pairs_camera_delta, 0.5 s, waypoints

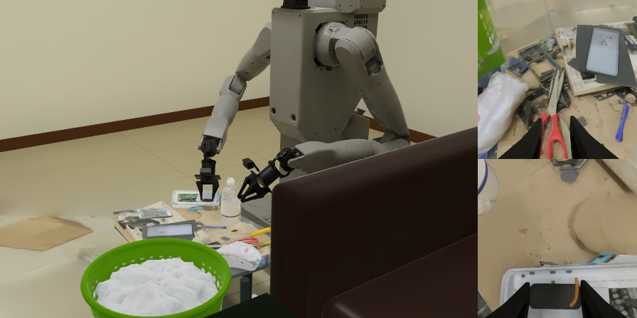R -130 159 2132, -3 97 -26, -100 -1 7, 43. L 11 134 1813, -77 63 -10, -37 -31 87, 25. Camera 927, 0 -94 -34

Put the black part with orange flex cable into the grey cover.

R: position x=-23 y=-20 z=-61 rotation rx=-0.5 ry=-1.3 rz=+0.1 grip=-6 | L: position x=+0 y=+0 z=+0 grip=+2
